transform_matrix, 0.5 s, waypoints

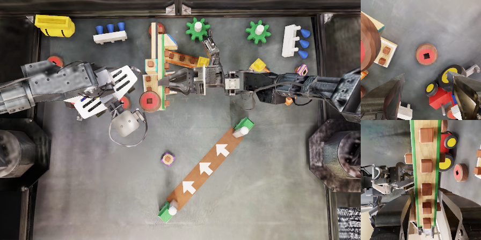R 176 39 128, -2 100 -8, -1 -8 -100, 31. L 144 162 112, 0 -2 -100, -61 79 -1, 64. Camera -6 -8 861, 12 1 -99, 0 -100 -1
right matrix: 1.000 -0.009 -0.019 0.176 0.018 -0.081 0.997 0.039 -0.010 -0.997 -0.080 0.128; gripper: 0.031
left matrix: -0.794 -0.608 0.001 0.144 -0.608 0.794 -0.017 0.162 0.009 -0.015 -1.000 0.112; gripper: 0.064

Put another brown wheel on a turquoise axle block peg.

right matrix: 1.000 -0.009 -0.020 0.178 0.020 -0.082 0.996 0.038 -0.010 -0.997 -0.081 0.127; gripper: 0.000
left matrix: -0.822 -0.569 -0.011 0.146 -0.569 0.822 0.016 0.172 0.000 0.020 -1.000 0.064; gripper: 0.065
